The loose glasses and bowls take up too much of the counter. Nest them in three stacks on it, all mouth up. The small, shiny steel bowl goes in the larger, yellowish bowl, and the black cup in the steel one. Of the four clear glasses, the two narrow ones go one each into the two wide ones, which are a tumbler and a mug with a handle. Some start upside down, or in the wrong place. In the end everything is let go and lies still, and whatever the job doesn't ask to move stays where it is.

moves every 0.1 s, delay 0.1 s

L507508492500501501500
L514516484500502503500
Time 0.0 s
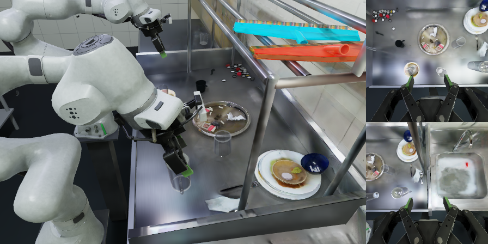C538 R509616354548587508516500401087e358573345 L480619533545589507517500401087e337572493

L522525476500503504500
L529530469500503504500
L532531467500503504500
L532531466499503505500
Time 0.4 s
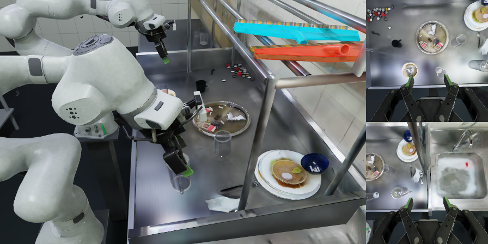C538 R509616354548587508516500401087e358573345 L484625528542590507514502401087e341568494

L532531467499503505500
L531529468499503505500
L532528467499503504500
L533527467499503504500
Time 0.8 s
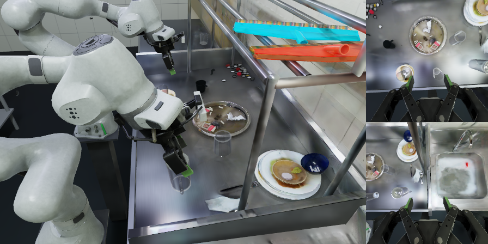C538 R509616354548587508516500401087e358573345 L492635520538592507510503401087e351560497

L533527467499503504500
L533527466498503505500
L534528466498503505500
L534527466498503505500
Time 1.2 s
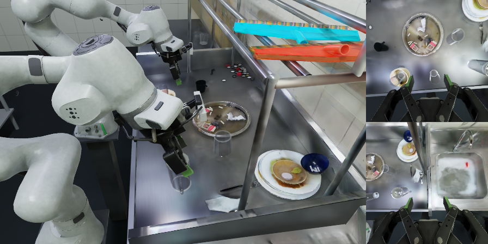C538 R509616354548587508516500401087e358573345 L500644511533594506507504400087e364553499

L534528466498503505500
L534529465498503505500
L534529466499503505500
L534529465499503504500
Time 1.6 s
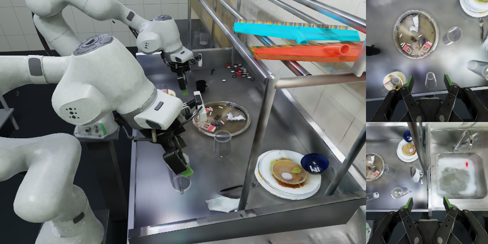C538 R509616354548587508516500401087e358573345 L508652503528596505503504400087e379548500

L535529466499503504500
L534529467499503504500
L534529468500503505500
L534529469501503505500
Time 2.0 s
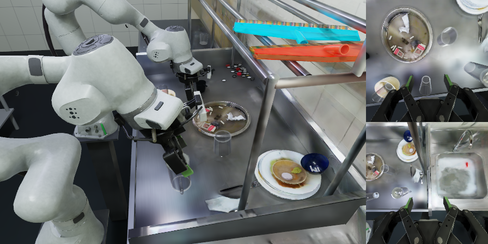C538 R509616354548587508516500401087e358573345 L515661494524597503499503400087e395546500

L535529469501503504500
L535529469501504504500
L535530469501504504500
L535530470501504504500
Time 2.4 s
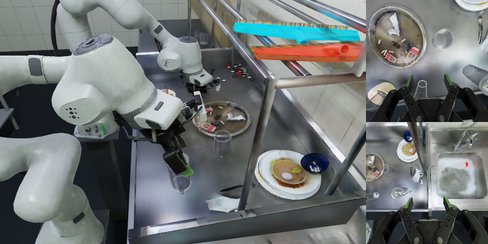C538 R509616354548587508516500401087e358573345 L523670485519598502496503400087e411548501

L533529471501503504500
L530526473501503503500
L526522477501502503500
L522517481501502503500
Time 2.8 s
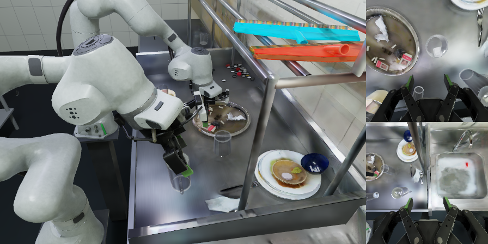C538 R509616354548587508516500401087e358573345 L531679477515599502492503400087e425552501

L517512486502502502500
L514508489502501502500
L511506491
L509504492502501501500
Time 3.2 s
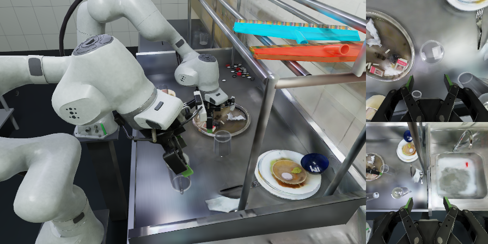C538 R509616354548587508516500401087e358573345 L536683473512599501490502400087e433555500

L508504493
L508504494
L508504494502501501500
L507504495
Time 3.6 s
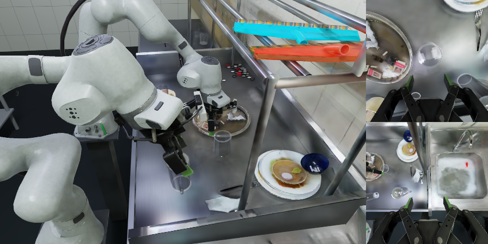C538 R509616354548587508516500401087e358573345 L538685471512599501490502401087e436557500

L506502497
L504500498
L503499500
L502498500
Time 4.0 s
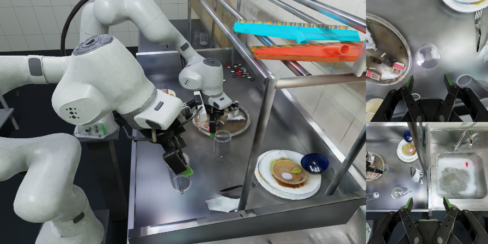C538 R509616354548587508516500401087e358573345 L539686470511599500489502401087e438558500

L502498500
L501498500
hold
hold
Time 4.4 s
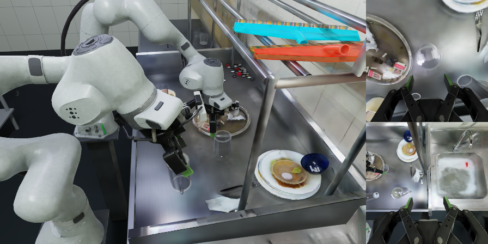C538 R509616354548587508516500401087e358573345 L539686470511599502489503401087e438558500

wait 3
L504507500
L507514500
L510520498
L512524497
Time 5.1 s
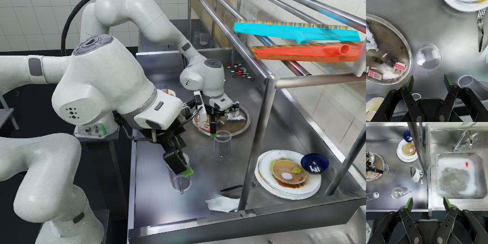C538 R509616354548587508516500401087e358573345 L540687470511599503489504401087e439559500

L515523496
L516522495
L517516495
L518511495
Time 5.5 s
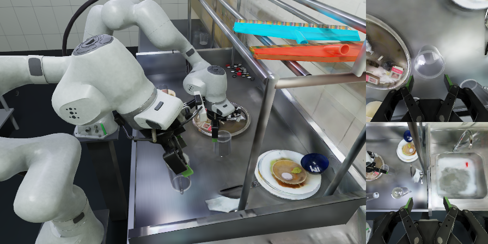C538 R509616354548587508516500401087e358573345 L542694470510599503489504401087e445562499

L517507496
L517504496
L515504497
L513503497
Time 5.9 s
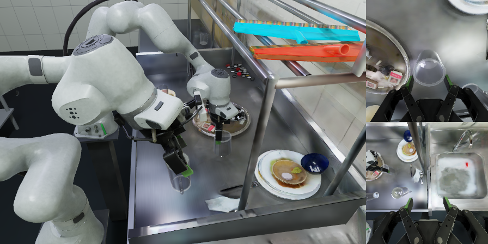C538 R509616354548587508516500401087e358573345 L547697469510599503489504401087e449566499

L511503498
L510503498
L510503498
L509502498
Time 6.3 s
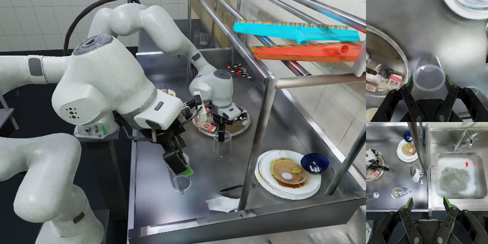C538 R509616354548587508516500401087e358573345 L550698469511599503489504401087e451567499

L506501498
L504500499
hold
hold
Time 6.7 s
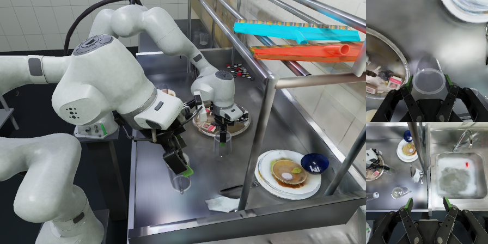C538 R509616354548587508516500401087e358573345 L551698468511599502489504401087e452569499

hold
hold
L500499500500500501460
L500500500500500501460
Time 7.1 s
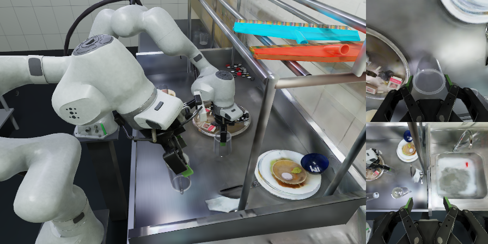C538 R509616354548587508516500401087e358573345 L552698468511599503489504401087e452569499

L500500500500500500460
L500500499500500500460
L500500499500500500460
L500500499500500500460
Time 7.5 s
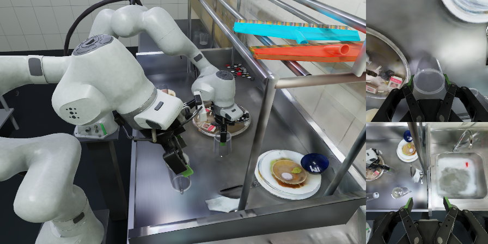C538 R509616354548587508516500401087e358573345 L552698468510599503489504401082e452569499

hold
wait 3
R499503509504499502460 L498486499
R499505517509498504460 L496471499499500500490
R498509531516496507460 L487462499491500500490
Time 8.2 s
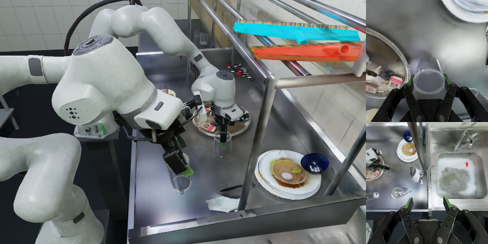C538 R509616354548587509516501401080e359573344 L552698468510599503489504401082e451568499

R498512543522494509460 L477454498483499500490
R498513550525492510474 L467455500477499501490
R498513552526492511483 L460460506474499500490
R498512553526491511494 L458465508474498499490
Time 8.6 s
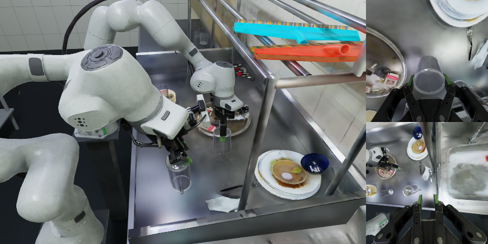C538 R508620365541587527519521404033e362571338 L548689465508599487491488401082e446564502

R497512552526491511500 L458468508474498499490
R497511551526492511500 L458470506475498498490
R498511551526492511500 L459470505475497498490
R499511550526492510500 L458470504475497499490
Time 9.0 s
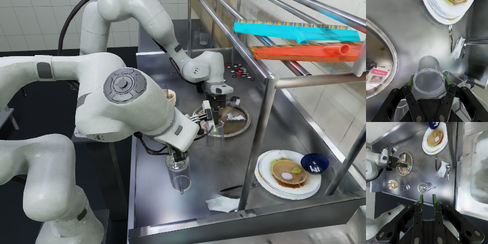C538 R507624379528581551522546414030e370567329 L539681465508591459493460409082e437557508

R500512550526493510500 L459469504475498499490
R500512550526493510500 L460468505475498499490
R500512550526493510500 L461468504475497499490
R500512550525494509500 L462468504475497499490
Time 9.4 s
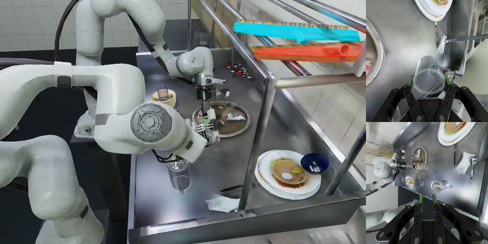C538 R505628394515568572521569431030e380564320 L529674465508576436496436423082e429553510

R501512549525494509500 L462469503475496499490
R501512549525494509500 L463469503475496498490
R501512548525494510500 L464469504475495498490
R501512548524494510500e569485495 L465469504474495498490
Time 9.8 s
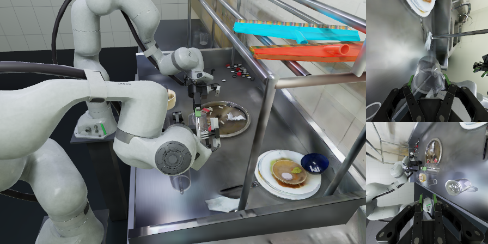C538 R504631408503547588517587453030e395561313 L519667464508557418498418443082e424551511

R503512547524494510500e574484504 L465469504474495498490
R504511547523494509500 L466469504474494498490
R505511546523494509500 L467469504474494498490
R507507533515496506500 L477476503481494498490
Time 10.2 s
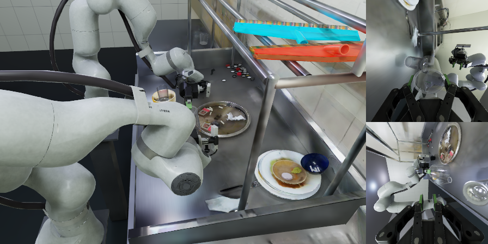C538 R501635421493523597508597478030e415558311 L509660464509533406500406467082e422551513

R508506531512496505500 L481478503483494498490
R507503529511497504500 L485480502485494498490
R506500529512498503500 L485480501485495497490
R505502526510498503500 L487483502487495497490
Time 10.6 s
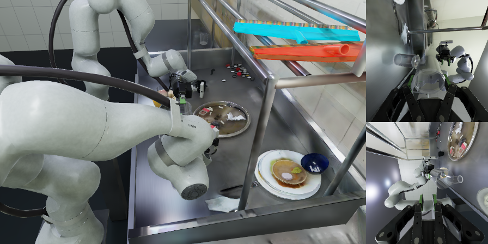C538 R501638430488508599502600492030e431556317 L502655464510517402502401483082e421551515

R504501523506499501500 L490486503489495498490
R504499519504500500500 L494488503491495498490
R504497516 L496490502492495498490
R504496514 L498490502492495497490
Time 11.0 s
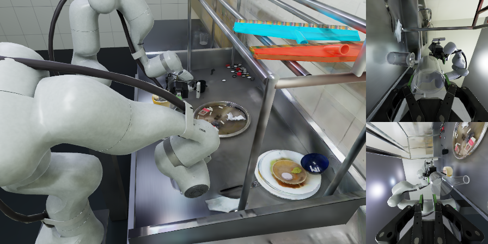C538 R501639437485502599500600498030e439555322 L499652464510509401502400491082e421551516

R504496513 L498491502492494497490
R503497513 L498491503493494498490
R503498513 L498492503493494498490
R503499510 L499492503494495498490
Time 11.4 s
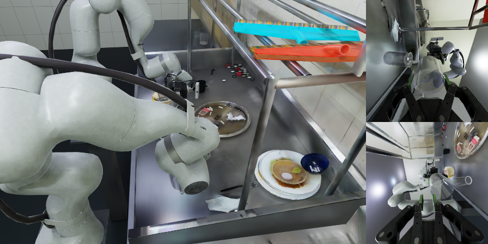C538 R501638439485501599499600499030e440555324 L498651464511505401502400495082e422551517

R504499508 L500493503495495497490
R505499505 L501494503496495497490
R506499504 L501494503496495497490
R505499504 L501494503496495498490
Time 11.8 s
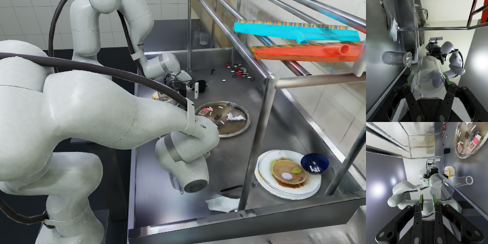C538 R500638441485501599499600499030e441555325 L497650464512503401502400497082e422551517

R505499504 L500495503497496498490
R504500504 L499497501498498499490
R502501503 L499498500
R501501502 L500499498
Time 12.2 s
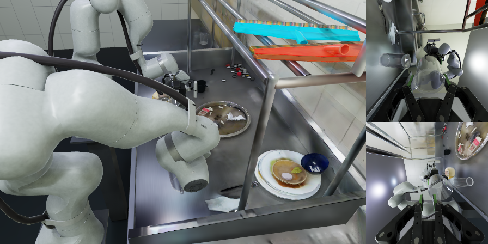C538 R501638441486500599500600500030e441555325 L498649465516500401500400500082e421551517

L500499498
hold
hold
hold
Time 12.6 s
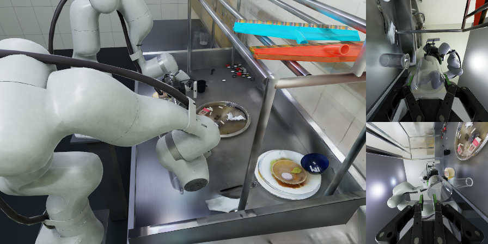C538 R502638442486501599500600499030e441554326 L497649465515499401500400501082e421551517

hold
R498499508
R497500516501500501500
R496500516
R496502518
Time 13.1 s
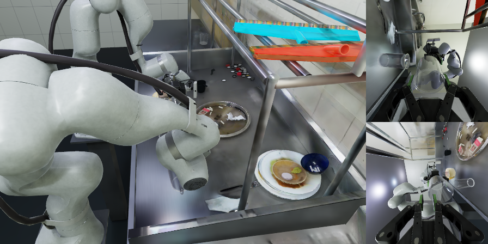C538 R501638444487499599500600501030e442554327 L497649465515499401500400501082e421551517

R497502517
R499502515
R499502513
R500502511
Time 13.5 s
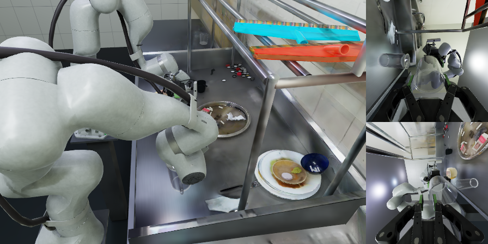C538 R500638449486499599499600501030e444554329 L497649465515499401500400501082e421551517

R500502510
R500502510
R500502510
R500502508
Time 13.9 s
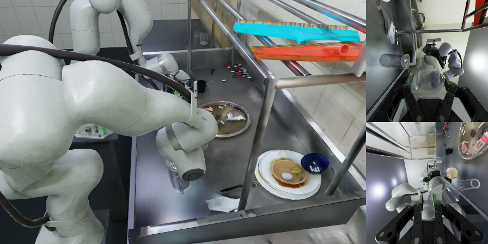C538 R500638452486499599499600501030e445554331 L498649465515500401500400500082e421551517

R500502506
R500502503
R501502501
hold
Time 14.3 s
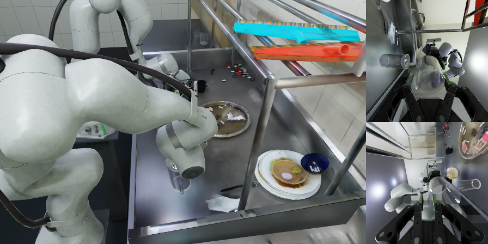C538 R500638453486499599499600501030e446554332 L498649465515500401500400500082e421551517

hold
hold
hold
hold
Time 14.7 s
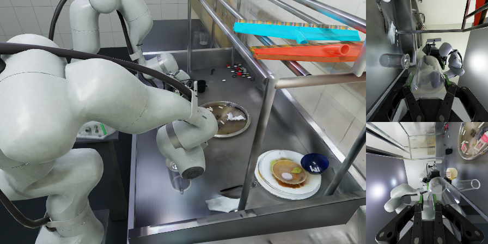C538 R500638453486500599499600500030e446554332 L498649465515500401500400500082e421551517

hold
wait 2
R500500500501500500470
R500499500501500500470
R500499500501500500470
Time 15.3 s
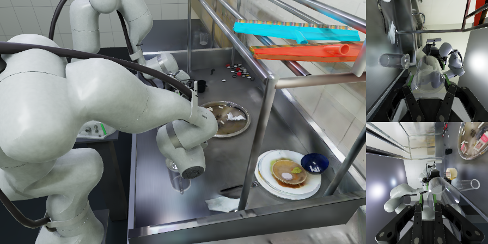C538 R500639454486500599500600500022e446554332 L498649465515500401500400500082e421551517

R499498500501500500485
R499499500500500500495
R499499500500500500495
R499499500500500500495
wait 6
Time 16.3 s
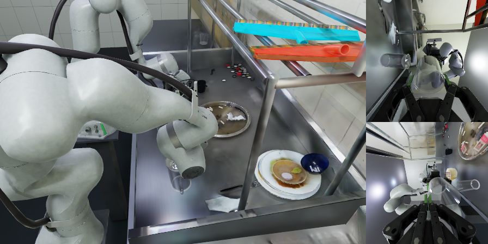C538 R500639454487500599500600500005e446554332 L498649465515500401500400500082e421551517

hold
hold
hold
hold
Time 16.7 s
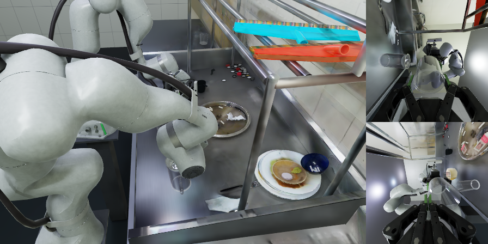C538 R500638454487500599500600500005e446554332 L498649465515500401500400500082e421551517

L500500499500500500514
L500500499500500500506
L500500499500500500506
L500500499500500500505
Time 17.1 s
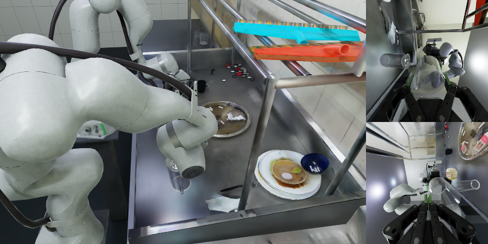C538 R500638454487500599500600500005e446554332 L497649465515500401500400500085e421551517

L501502500
L501502500
L501502500
L501502500
L501502500
L501502500
L501502500
R502501488499500500495 L499502514
R504503477498499499495 L497502528
R505510481492499497495 L493505542506499500500
R504515490487498495495 L491506551510499501500
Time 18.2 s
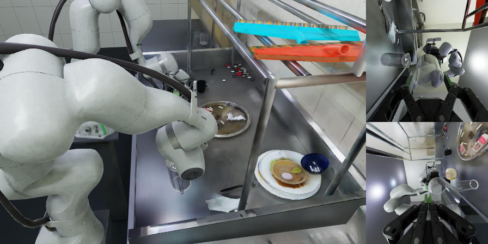C538 R501639451488501599500600499005e445554332 L497649467515501401500400499087e421551517

R501517500484497495495 L491506551512499501500
R499521509481495494495 L491507550515498501500
R499524511479494493495 L490510549519498501500
R502522509481495494495 L491512542518498502500
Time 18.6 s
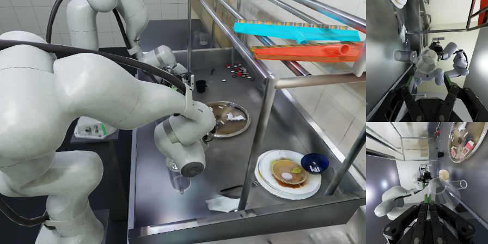C538 R501644451489514598504599486005e442552333 L494652481516512402501401488087e417550517

R506522509480496493495 L490513543519499502500
R508522508479496493495 L489515545520499502500
R508518507481496493495 L490514541518498502500
R509518508481496493495 L490514544519498502500
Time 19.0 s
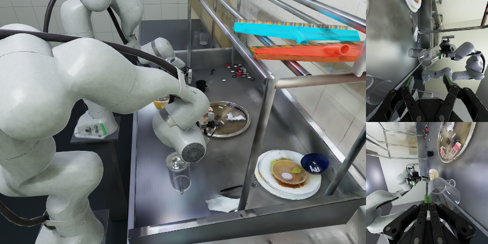C538 R501651455488532594510594469004e440550340 L491655492516531406503405469087e411548513

R510519508480497493496 L489515547520498502500
R510518507481497493496 L489514542518498502500
R511519508480497493496 L489514545519498502500
R511520510479497492496 L487516547520498502500
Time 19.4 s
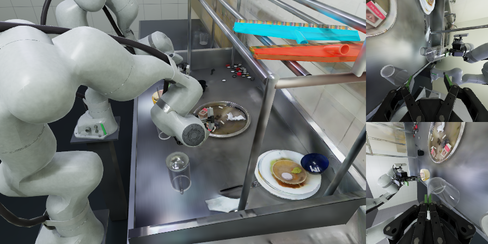C538 R501657457488548587516587454004e438549347 L488659504516548414505412452087e407547509

R512517509481497493496 L488515542518498502500
R512518511480497492496 L487515544519498502500
R512520513479497492496 L485516546520498502500
R512517511481498492496 L486515541518498502500
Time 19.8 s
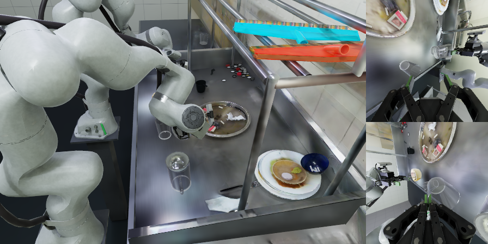C538 R502662460489563577522577440004e436548356 L486663516516563424507423437087e403546506

R513518513480498492496 L485515543518498502500
R514519513479498491496 L483516545519498502500
R514516511482498491496 L484515541518498502500
R515517512481498491496 L483516543519498502500
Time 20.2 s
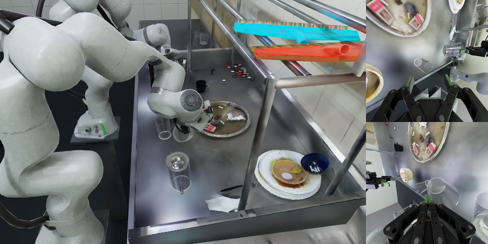C538 R502669463492576564526564428004e434548366 L483667527516577438509436424087e401546503

R515518513480498490496 L483516546520498502500
R516515511481498491496 L484515541518499502500
R516515513480498490496 L483515543518499503500
R517516514479498489496 L482516545520498503500
